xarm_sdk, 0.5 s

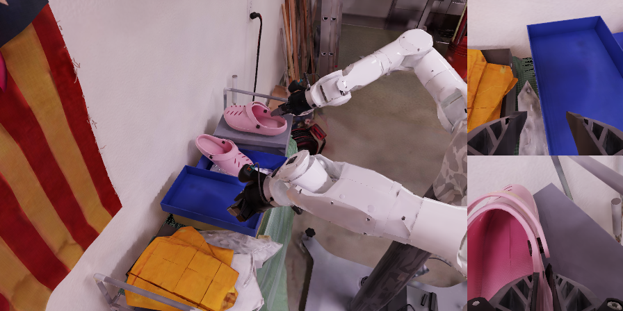R 590 -183 177, 79 -1 -62, -31 -87 -38, 9. L 576 300 238, 64 -14 -75, -21 -98 0, 41. Camera 421 763 889, 24 -68 -70, -94 -33 0
right.set_servo_cartesian([590.3, -182.8, 176.5, -148.6, -43.6, -42.6])
right.set_gripper_position(89)
left.set_servo_cartesian([576.3, 300.1, 238.1, 179.7, -41.2, -12.1])
left.set_gripper_position(401)

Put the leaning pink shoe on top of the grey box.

right.set_servo_cartesian([588.1, -183.4, 165.5, -147.9, -43.8, -42.4])
right.set_gripper_position(364)
left.set_servo_cartesian([576.3, 300.1, 238.2, 179.8, -41.2, -12.1])
left.set_gripper_position(404)
